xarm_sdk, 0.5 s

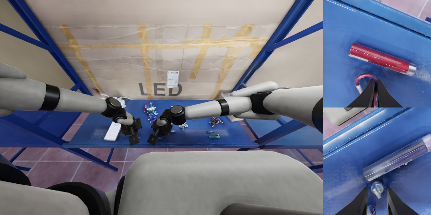R 326 56 16, -1 0 -100, 50 87 -1, 19. L 331 219 23, 0 0 -100, -36 93 0, 3. Base. Camera 67 59 532, 68 -1 -73, -1 -100 0
right.set_servo_cartesian([325.7, 55.8, 16.4, -179.4, -0.6, 150.3])
right.set_gripper_position(181)
left.set_servo_cartesian([330.5, 219.5, 23.3, 179.8, -0.1, -159.1])
left.set_gripper_position(33)
base.move(0.0, 0.0, 0.0)

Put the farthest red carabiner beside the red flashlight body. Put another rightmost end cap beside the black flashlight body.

right.set_servo_cartesian([325.9, 56.2, 16.3, -179.5, -0.1, 149.5])
right.set_gripper_position(192)
left.set_servo_cartesian([333.7, 217.9, 21.5, 180.4, 0.3, -159.6])
left.set_gripper_position(0)
